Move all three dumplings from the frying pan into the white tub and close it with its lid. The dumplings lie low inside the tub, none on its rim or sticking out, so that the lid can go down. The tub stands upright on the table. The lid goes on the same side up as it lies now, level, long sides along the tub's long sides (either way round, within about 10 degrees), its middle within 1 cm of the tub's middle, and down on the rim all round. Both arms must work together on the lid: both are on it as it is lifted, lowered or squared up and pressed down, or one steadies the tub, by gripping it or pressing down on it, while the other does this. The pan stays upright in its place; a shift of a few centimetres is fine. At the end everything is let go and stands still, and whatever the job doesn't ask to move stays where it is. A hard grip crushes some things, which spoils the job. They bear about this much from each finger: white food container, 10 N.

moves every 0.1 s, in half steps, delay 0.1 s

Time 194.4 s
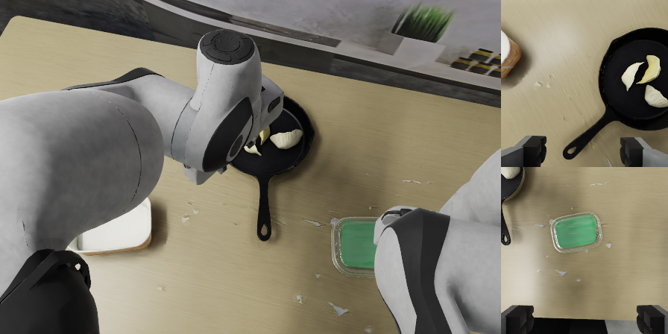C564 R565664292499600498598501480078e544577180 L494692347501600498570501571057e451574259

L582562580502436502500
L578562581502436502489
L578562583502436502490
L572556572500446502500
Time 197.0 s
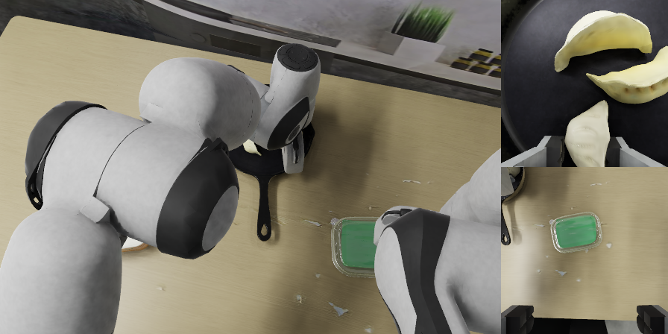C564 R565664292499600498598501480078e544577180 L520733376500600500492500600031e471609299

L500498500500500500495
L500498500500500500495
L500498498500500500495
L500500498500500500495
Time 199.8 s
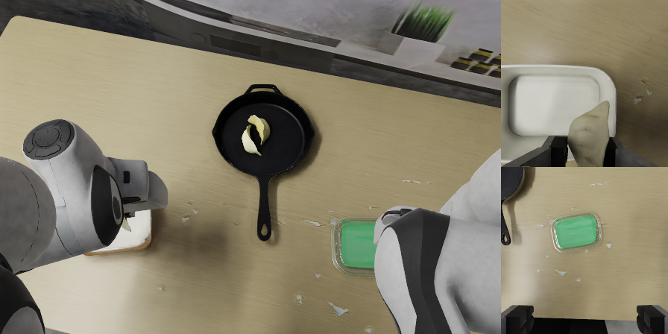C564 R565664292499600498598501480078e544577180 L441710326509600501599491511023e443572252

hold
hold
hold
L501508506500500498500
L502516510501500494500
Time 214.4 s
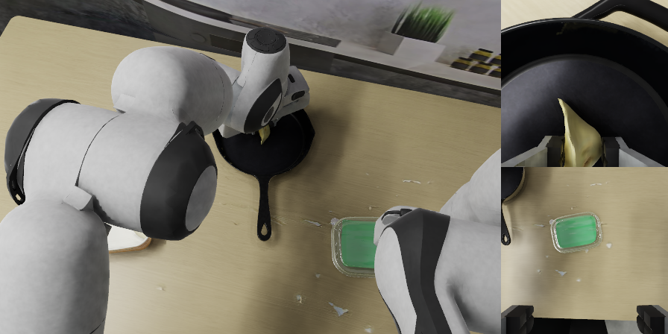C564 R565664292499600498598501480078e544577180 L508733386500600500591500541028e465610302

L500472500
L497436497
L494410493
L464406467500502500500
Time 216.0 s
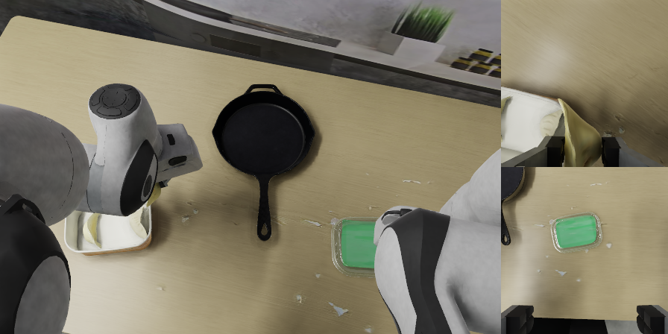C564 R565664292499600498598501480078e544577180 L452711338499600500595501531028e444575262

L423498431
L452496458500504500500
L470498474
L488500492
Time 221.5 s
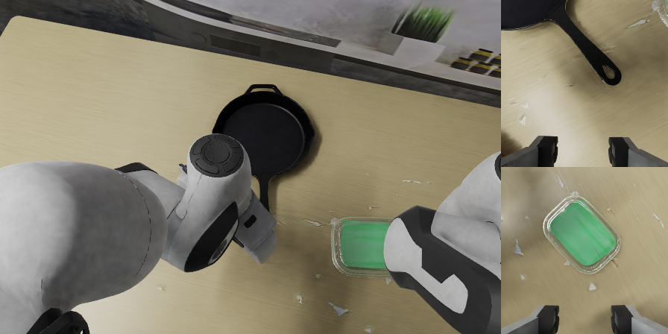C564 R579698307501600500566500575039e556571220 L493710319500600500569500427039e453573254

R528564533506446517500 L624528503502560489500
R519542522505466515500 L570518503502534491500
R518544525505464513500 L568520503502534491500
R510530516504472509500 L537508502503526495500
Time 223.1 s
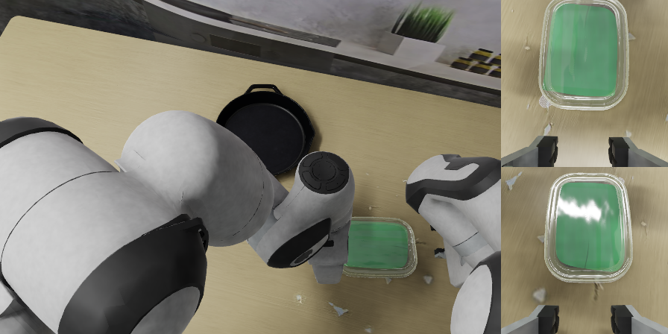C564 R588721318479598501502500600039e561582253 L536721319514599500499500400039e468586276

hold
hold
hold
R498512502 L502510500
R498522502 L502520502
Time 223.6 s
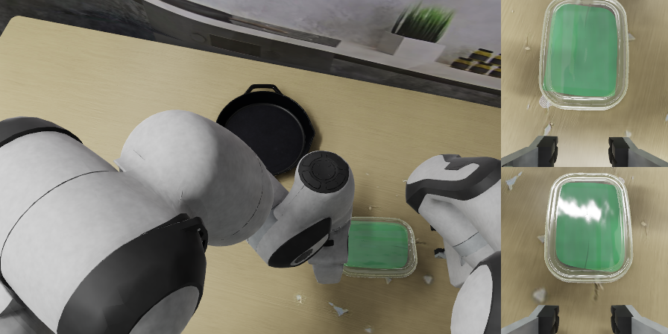C564 R588721318479598501501500600039e561583254 L536721319514599500499500400039e468587277

R497544505 L507544503
R497556507 L509558502
R495552507 L509556502
R497538507 L507540503
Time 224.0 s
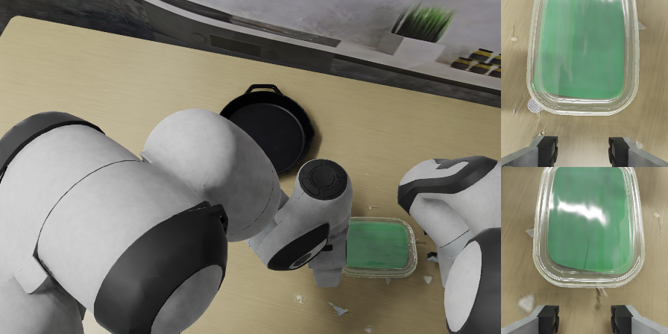C564 R587730318479598500501500600039e563587259 L537730319514599499499499400039e472591281

R499520504 L503522503
R498516502 L502518502
R496512501 L506514501
R494508501 L507508503
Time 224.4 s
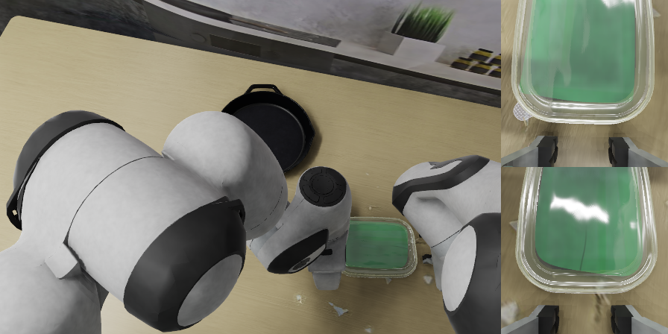C564 R587735319479598500501500600039e564590263 L538735319514599499499499400039e475595284

R494502501 L508502500
R494500499 L508502500
R492500500 L508502500
R492500500 L506502501
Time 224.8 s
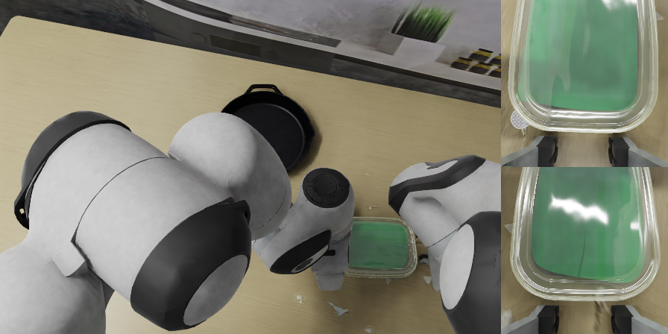C564 R586736319479598500501500600039e564591264 L539736319515599500499500400039e476596284

R491500498 L506502501
R491500498 L508502500
R491494498 L508496500
R491488498 L506490501
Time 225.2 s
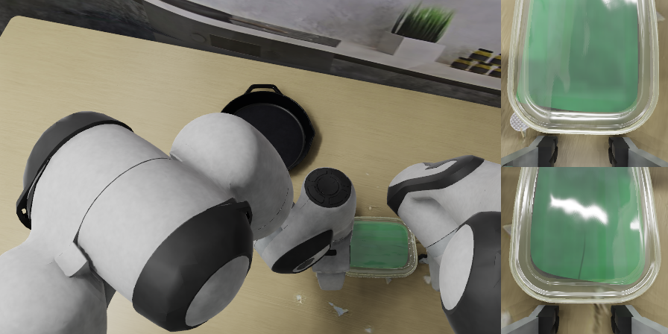C564 R586736319479598501501499600039e564590264 L540736319514599499499500400039e476596284

R491474496 L506474501
R491464496 L506462501
R491458496 L506454499
R491460496 L506458499
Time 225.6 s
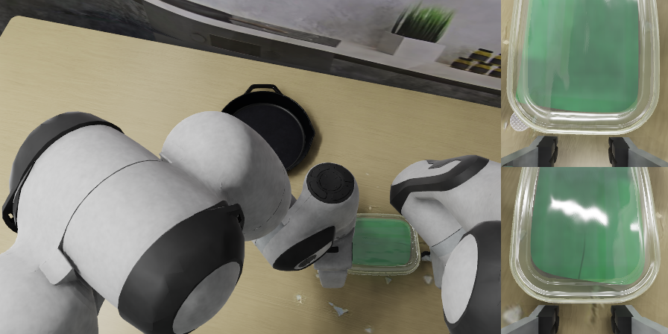C564 R586730319479598502502499600039e563588261 L540731319514599500499500400039e474593282

R490472494 L506470499
R489482496 L506480499
R491494496 L506492499
R491498496 L506496499
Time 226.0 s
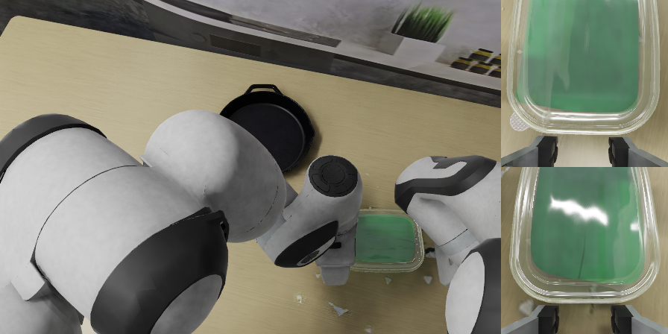C564 R586725319479598501502499600039e562584256 L540726319514599500499500400039e471590279

R491498496 L506496499
R491498496 L506496501
R489498498 L506496501
R489500498 L506498501
R491500498 L506498501
R491500498 L506498501
R491500498 L506498501
R491500498 L506498501
R491500498 L506498501
R491500498 L506498501
R491500498 L506498501
R491492498 L506490501
R489484498 L506482501
R483466498 L498464500
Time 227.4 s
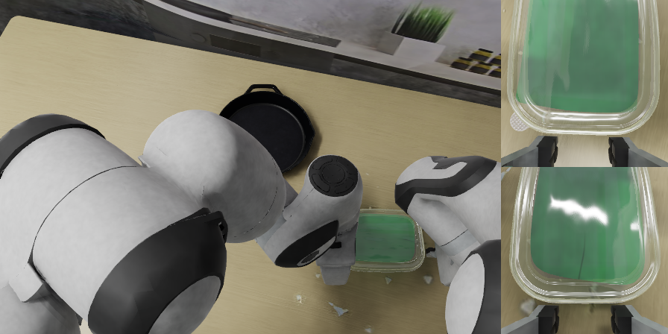C564 R586724319480598501502499600039e561584255 L540725319514599500499500400039e471589278

R475456497 L492454500
R452458498 L467454499500500502500
R433466501 L449462499
R404484503498498502500 L420480501501498504500
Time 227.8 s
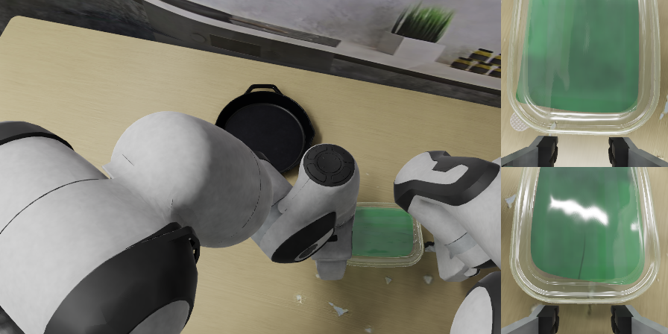C564 R581716320479598501502499600039e559580249 L535717319513599500499500400039e465584273

R389492507500496502500 L405490505501498504500
R380498506 L396494503501498504500
R380498506500498502500 L397492505501498504500
R380494506499498504500 L396492503501498504500
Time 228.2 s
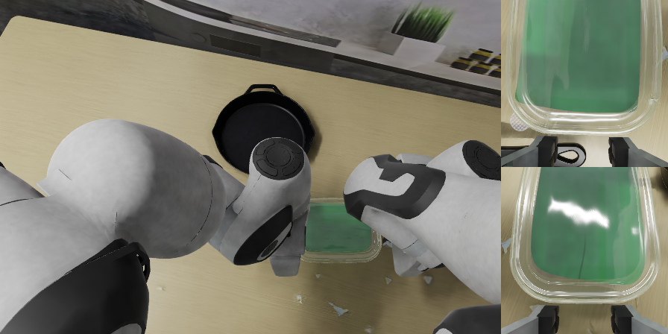C564 R560715321478598501499499600039e553578247 L514715320509600500501500400039e458578267

R381494508 L397492505501498504500
R379496509500498502500 L397494505501498504500
R379498509500496502500 L395494505501496506500
R381500508 L397494505501496506500
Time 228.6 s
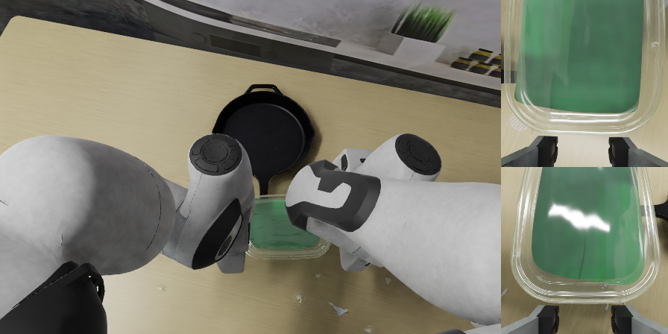C564 R537714323477597500497499600039e547578246 L491714321505600500503500400039e452575260

R381502510499498504500 L397496507501498506500
R379504511499496504500 L395498505499498506500
R379506511499496506500 L397500505499496506500
R380508513499496504500 L397500505500496508500
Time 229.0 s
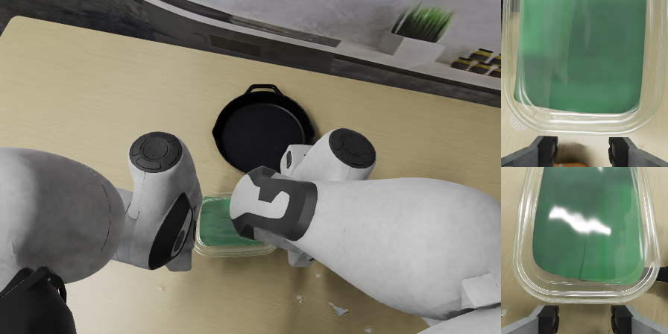C564 R514714325475597499495500600039e541580249 L468713322501600500505500400039e448573255

R379508511501496504500 L395502505500496508500
R379510511501496504500 L395504505500496508500
R377510511499496504500 L395504507500498508500
R379510511499496504500 L397506505500498508500
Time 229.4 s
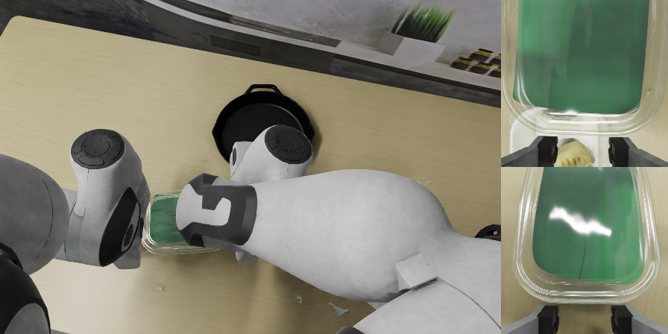C564 R490716327472596498492499600039e535584254 L445714323495600499508500400039e442572254

R380510513499496504500 L397508505500496508500
R386508511499496504500 L403508505500496508500
R394508512499496504500 L409508506499498506500
R412506510 L428508506499498506500
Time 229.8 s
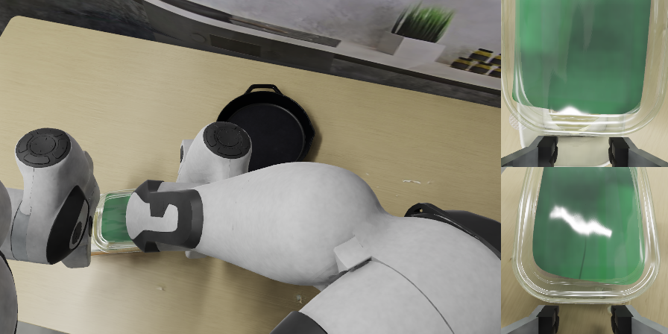C564 R468718329470595497489500599039e527590260 L422714324489599499511500401039e437573257

R426504506501498504500 L442508505
R452502505 L468506503
R468502503 L482504502500500502500
R484500502 L498504500
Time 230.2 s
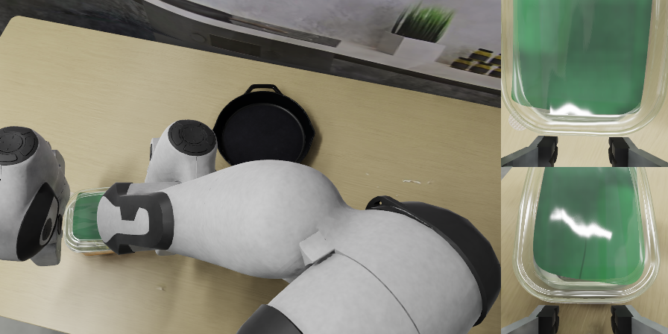C564 R456719330468595496488500599039e523594263 L411715325487599498512500401039e433574259

R488500501 L502504500
R492498500 L508504500
R492498500 L508504500
R492498500 L508504500
R492498500 L508504500
R492498500 L508504500
R492498500 L508504500
R492498500 L508504500
R492498500 L508504498
R492498500 L508504498
R492498500 L508504500
R492498500 L508504498
R494502499 L508508500
R494508499 L508512500
R494514501500498500500 L510522500500498498500
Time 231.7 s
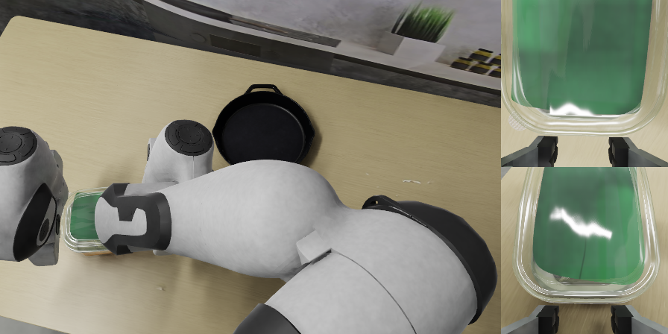C564 R455719331468595496488500599039e522595263 L410715325486599498512500401039e432574260

R495518503 L510526500
R495516503 L509522502
R492510502500500500500 L509514502
R492506500 L506510501
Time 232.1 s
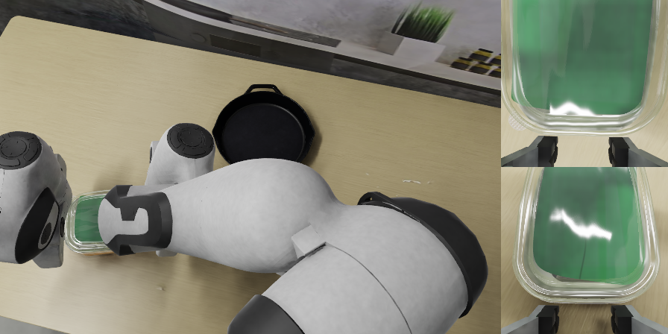C564 R456723331469595496487500599039e522597265 L410719325487599498513500401039e431576264

R492504500 L506510499
R492504500 L506508499
R492500500 L506504501
R487498499 L502502500
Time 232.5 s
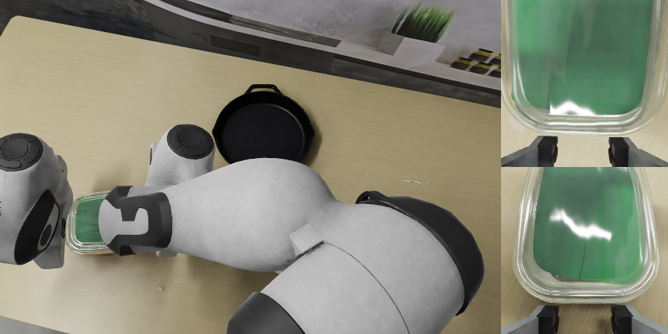C564 R456724331469595496487500599039e521597265 L410720325487599498513500401039e430576265

R483498498 L498502498
R479500499 L493502497
R479500499 L493502497
R485500499500500498500 L500508498499500496500
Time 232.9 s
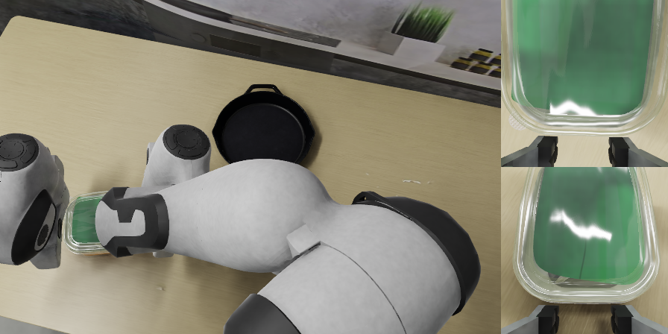C564 R454724331469595496487500599039e521598265 L408720324487599498513500401039e430576265

R492498500501500494500 L504512499500500492500
R494496499502500491500 L508516500502500489500
R494494499502500491500 L508514500502500491500
R494496499 L508510500
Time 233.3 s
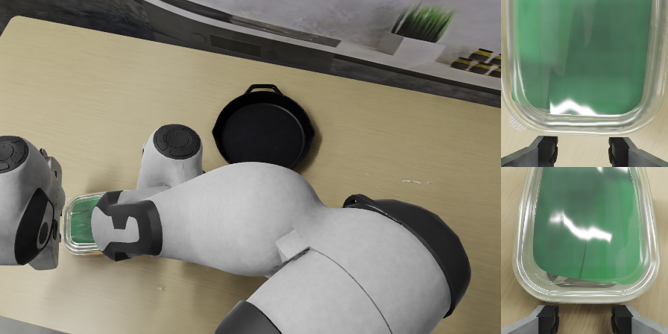C564 R453724331473596496487500599039e519598264 L408722324491600498513500401039e429577266

R494498499 L508504500
R498498500 L504502499
R502498500 L498502498
R508498500 L491502496
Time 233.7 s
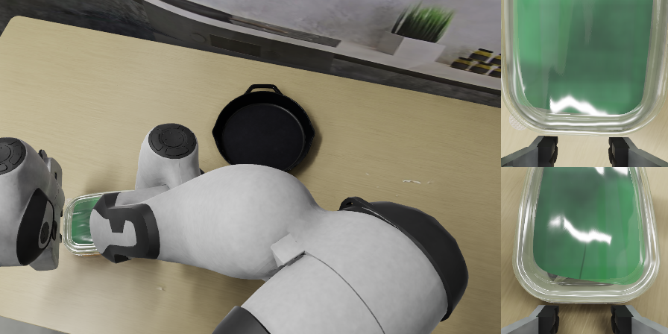C564 R453723331475597496487500599039e518597264 L408722324493600499513500401039e428578267

R517496502 L485500495
R517488504 L487492495
R511478504 L491484496
R509454502500500500513 L490458494498500498513
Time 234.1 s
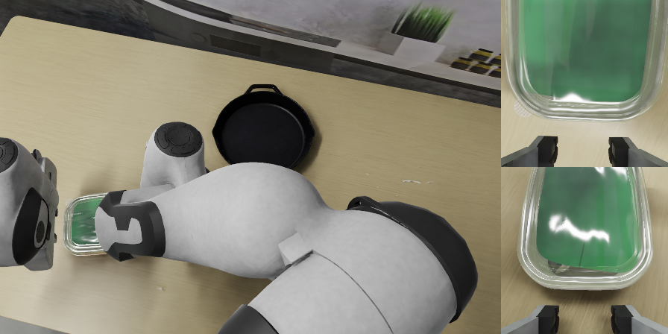C564 R456722331474597496487500599039e520596263 L406722325493600499513500401039e428577265

R515436503500500500513 L486438491498500498513
R523428503500500500534 L481426490498500500533
R523432503500500500526 L486430491498500500525
R517454502500500500516 L490456492498500500515
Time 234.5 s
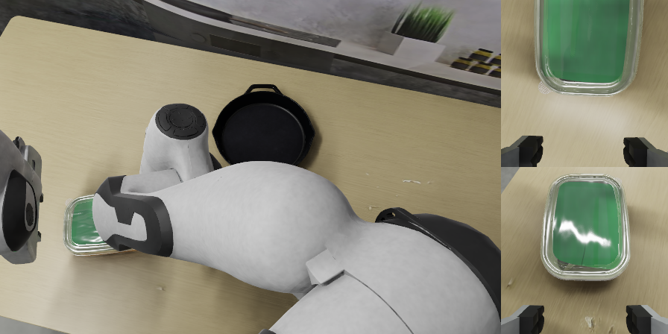C564 R458709331474596496486500599070e523590258 L403709324493600499513500401070e433573254

R511470502 L492472494
R506490501 L497492495
L499498494
L499502496
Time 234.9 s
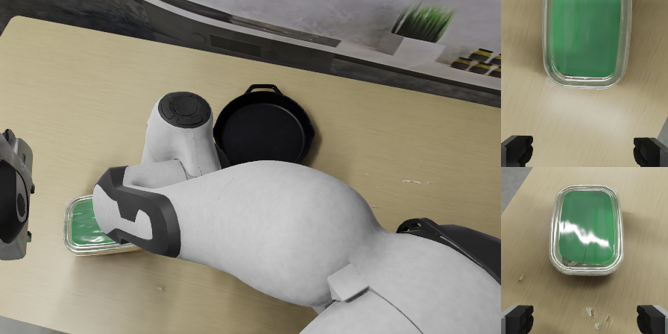C564 R460704331474596496486501599078e526587255 L402704324492600499513500401078e437571249

L499502496
L499502496
L499502496
L499502496
hold
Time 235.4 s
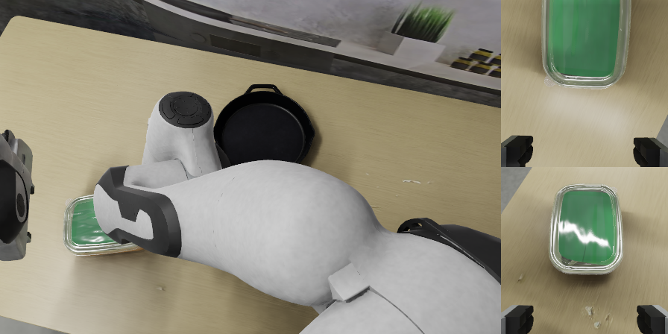C564 R460704331474596496486501599078e526587255 L401704324493600498513499401078e437571248

hold
hold
hold
hold
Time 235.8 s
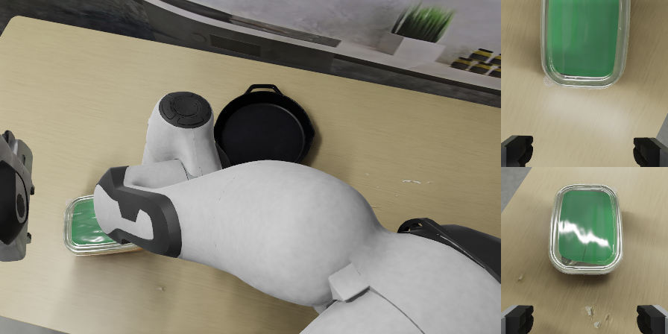C564 R460704331474596496486500599078e526587255 L401704323493600498513499401078e436571248

hold
hold
hold
hold
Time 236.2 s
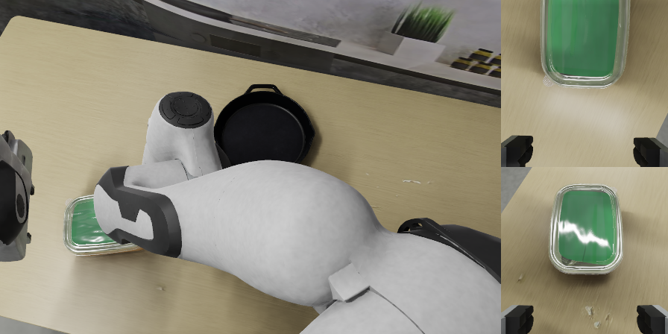C564 R460704331474596496486500599078e526587255 L401704323493600498513499401078e436571248

hold
hold
hold
hold
